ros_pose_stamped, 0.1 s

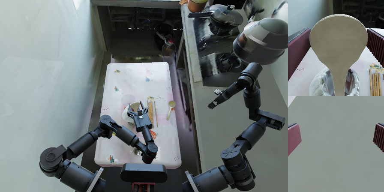R 443 -433 405, 25 -1 -97, 61 -77 17, 86. L 450 73 348, 90 32 -30, 31 -95 -6, 70. Camera -117 -5 1370, 53 2 -85, 3 -100 0
right_pose: {position: {x: 0.4432, y: -0.4335, z: 0.4052}, orientation: {x: 0.934, y: 0.333, z: 0.119, w: 0.048}}
right_gripper: {position: 0.0856}
left_pose: {position: {x: 0.4505, y: 0.0730, z: 0.3481}, orientation: {x: -0.799, y: -0.110, z: -0.579, w: 0.118}}
left_gripper: {position: 0.0699}

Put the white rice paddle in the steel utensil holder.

left_pose: {position: {x: 0.4718, y: 0.0828, z: 0.3470}, orientation: {x: -0.783, y: -0.108, z: -0.601, w: 0.123}}
left_gripper: {position: 0.0649}
